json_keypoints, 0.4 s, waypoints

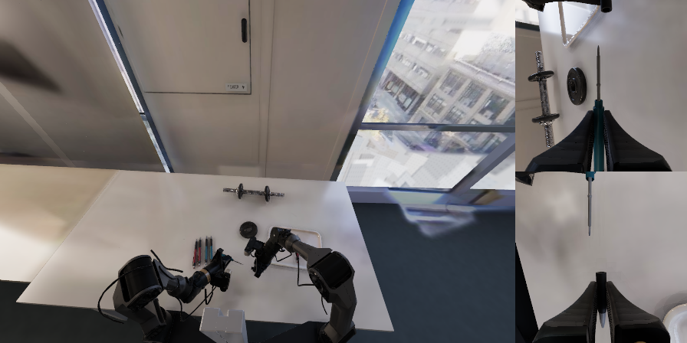R 208 -27 58, -24 38 -90, 90 -26 -35, 9. L 232 99 69, 70 -46 -55, -53 18 -83, 9. Camera -100 -42 952, 71 4 -71, 6 -100 1
{"right": {"points": [236.3, -71.6, 165.9, 194.5, -22.8, 63.5, 220.6, -30.5, 53.3]}, "left": {"points": [148.2, 154.1, 134.1, 224.8, 102.0, 56.5, 240.2, 96.7, 80.6]}}

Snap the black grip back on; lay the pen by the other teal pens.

{"right": {"points": [233.2, -74.6, 173.9, 194.4, -22.2, 72.6, 211.9, -28.0, 64.9]}, "left": {"points": [146.6, 140.6, 134.5, 226.3, 88.3, 60.8, 236.8, 84.7, 77.4]}}
